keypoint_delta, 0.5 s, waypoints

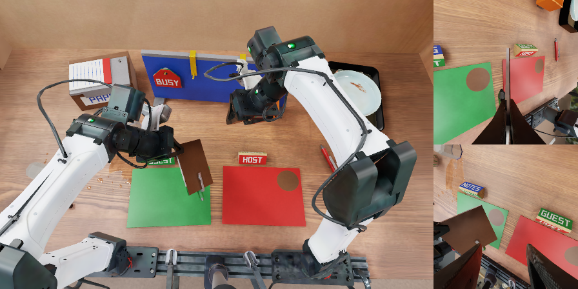R 59 580 361, -40 92 0, 89 39 26, 48. L -91 622 298, 59 78 20, 80 -60 -4, 5. Camera 799, 1 89 45, 100 -1 0

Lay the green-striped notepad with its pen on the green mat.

R501515500521514499518502493 L524506479495496523509473551
